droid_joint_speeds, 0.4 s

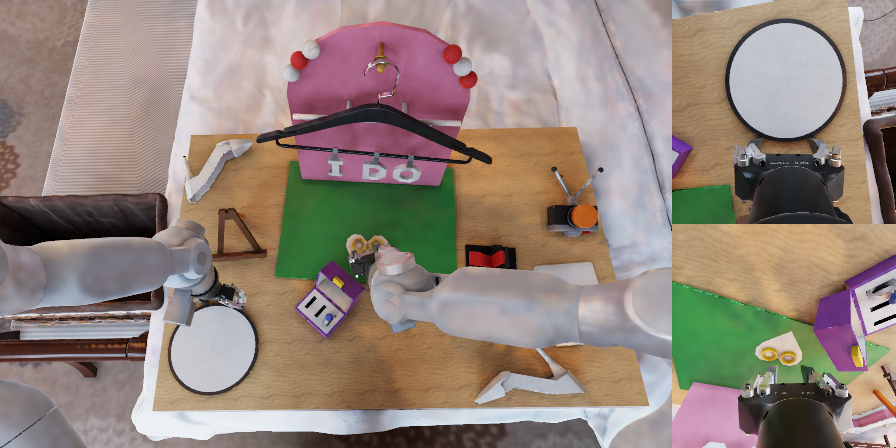R joints 34 69 -92 101 -50 5 -45, 532 41 134, 53 24 -81, -41 91 0, 39. L joints -63 -50 140 -104 31 -27 18, 388 326 83, 0 0 -100, 3 100 0, 75. Camera 167 26 1077, 40 8 -91, 14 -99 -2

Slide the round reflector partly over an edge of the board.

[0.00, 0.00, 0.00, 0.00, 0.00, 0.00, 0.00, 0.62, -0.13, 0.09, 0.15, -0.25, 0.07, 0.14, 0.05, 0.26]
